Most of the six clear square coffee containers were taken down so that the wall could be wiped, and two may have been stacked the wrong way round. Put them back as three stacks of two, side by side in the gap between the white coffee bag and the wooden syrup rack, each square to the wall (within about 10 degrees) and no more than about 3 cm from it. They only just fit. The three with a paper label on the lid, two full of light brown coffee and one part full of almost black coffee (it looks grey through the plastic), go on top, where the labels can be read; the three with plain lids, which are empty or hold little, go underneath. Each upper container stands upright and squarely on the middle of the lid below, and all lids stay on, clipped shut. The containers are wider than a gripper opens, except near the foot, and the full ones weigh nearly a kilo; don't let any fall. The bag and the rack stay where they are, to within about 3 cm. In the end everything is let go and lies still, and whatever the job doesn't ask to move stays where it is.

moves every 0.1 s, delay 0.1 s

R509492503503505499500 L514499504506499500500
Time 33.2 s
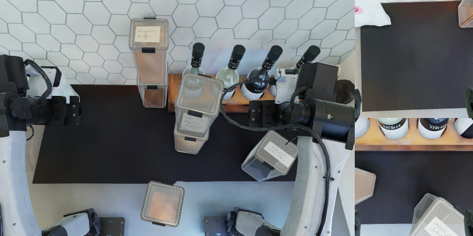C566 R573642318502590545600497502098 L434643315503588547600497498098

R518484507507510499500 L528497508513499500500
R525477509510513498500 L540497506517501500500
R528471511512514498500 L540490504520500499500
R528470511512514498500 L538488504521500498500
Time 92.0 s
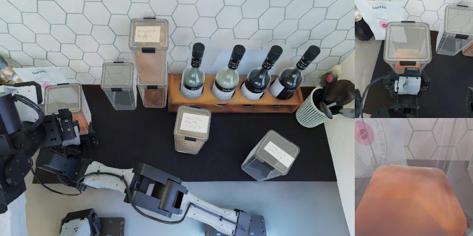C566 R426698329484532593599506515091 L434632304489572569599499517098

R522513504505513491490
R522514505505513490490
R522513505505513490490
R521510505505512490490
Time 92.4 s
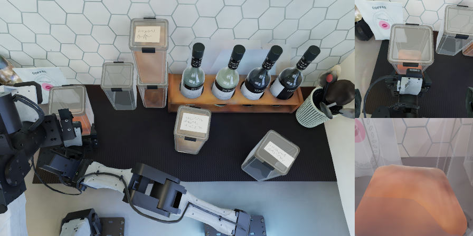C566 R428700329487532594599506512091 L434632304489572569599499517098

R520506505505512490490
R519503504505511490490
R519502504505511490490
R520503504505510490490
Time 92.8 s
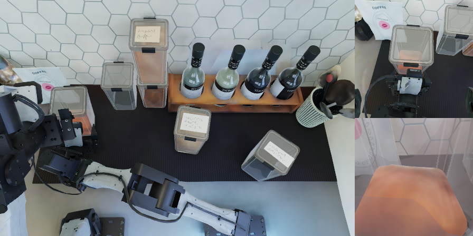C566 R428701329488532594599507510091 L434632304489572569599499517098

R520504504505510489490
R519504503505509490490
R517503502505508491490
R514500502504507493490
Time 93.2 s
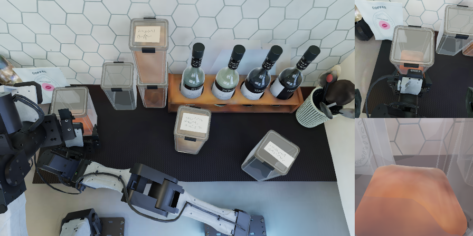C566 R430703330493531595600503507091 L434632304489572569599499517098

R511497502503505495490
R507496502503504497490
R504496501502502499490
R501497500
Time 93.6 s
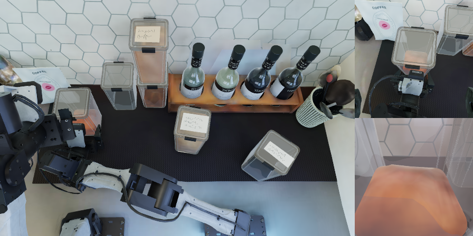C566 R432703330499529596600498502091 L434632304489572569599499517098

hold
hold
hold
R498500507
R497501514499499501490
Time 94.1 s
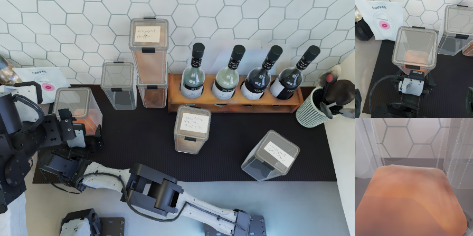C566 R433702330500528596600497501091 L434632304489572569599499517098

R496502522
R496504531
R496507538498498501490
R495509540497497500490
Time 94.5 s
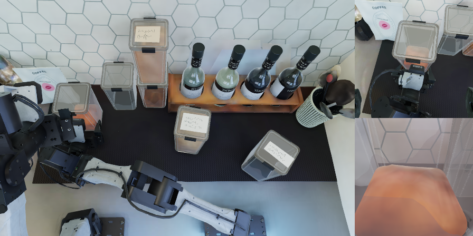C566 R433701336501527596600496500091 L434632304489572569599499517098

R493509538497496501490
R491507535497495501490
R490506530497494501490
R490506527497494502490
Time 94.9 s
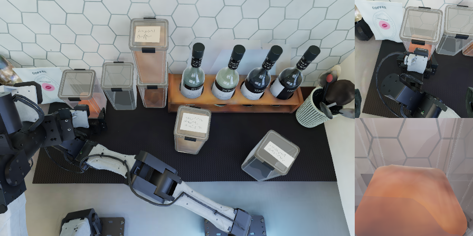C566 R434703349504527596600496497091 L434632304489572569599499517098

R490506522497494501490
R491507520497494501490
R491507517497495501490
R491507516498495502490
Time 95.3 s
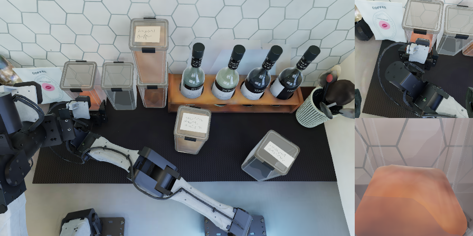C566 R434703356504527596600496497091 L434632304489572569599499517098

R491511511498495502490
R492515506498495502490
R492514502498495502490
R491513501498494503490
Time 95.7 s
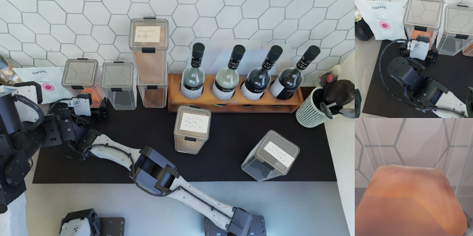C566 R434705359505527596600496496091 L434632304489572569599499517098

R490511501498494504490
R490510501498495505490
R491513501498495504490
R491516501498495503490
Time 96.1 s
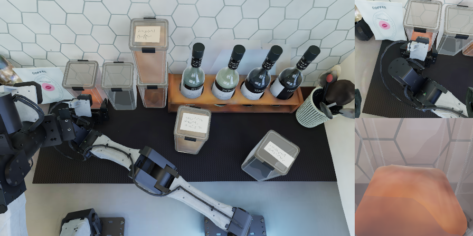C566 R434707359505527596600495497091 L434632304489572569599499517098

R491513501498495503490
R491507501498495504490
R491507501498495504490
R491507501498495504490
